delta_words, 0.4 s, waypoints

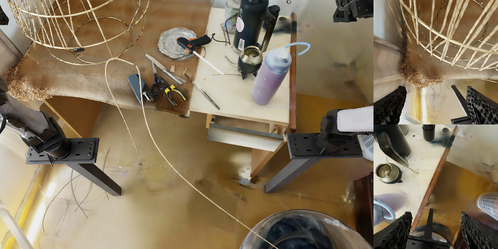R 390 455 520, -8 89 44, 98 -1 20, 61. L -510 451 531, 6 89 46, 97 6 -23, 76. Camera 748, -2 90 44, 100 2 0

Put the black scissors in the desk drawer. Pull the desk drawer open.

R left 46 down 30 near 66 tipnear 2 ccw 11 tipright 5 close 26 L right 78 down 4 near 24 tipaway 4 cw 24 tipleft 11 close 19
